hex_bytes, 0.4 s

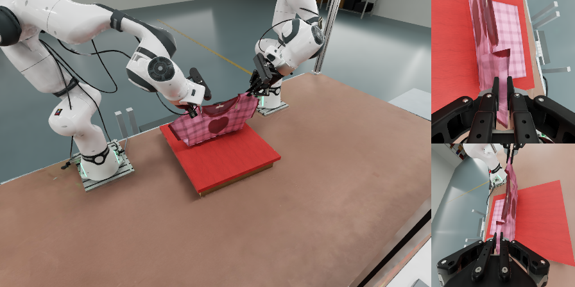R -99 550 853, 14 76 63, 50 49 -71, 12. L 147 549 980, -59 77 24, -29 -48 83, 12. Camera 878, 0 65 76, 100 0 0

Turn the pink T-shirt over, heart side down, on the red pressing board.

762ABD8A78F07FF89BFFD7665468B271B7F476AFFF
